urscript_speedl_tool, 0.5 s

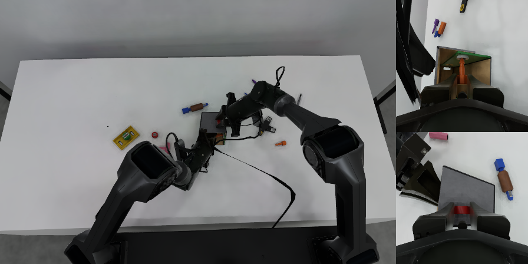R 57 867 389, -53 85 1, -7 -6 100, 20. L 31 912 352, 42 50 76, 5 82 -57, 14. Camera 954, -2 93 38, 100 2 0

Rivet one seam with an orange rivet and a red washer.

speedl(in_tool([-0.002, 0.000, 0.000, 0.00, 0.01, 0.00]), a=5) # right
rq_move(255) # right
speedl(in_tool([0.028, 0.000, 0.016, 0.00, 0.00, 0.00]), a=5) # left
rq_move(255) # left
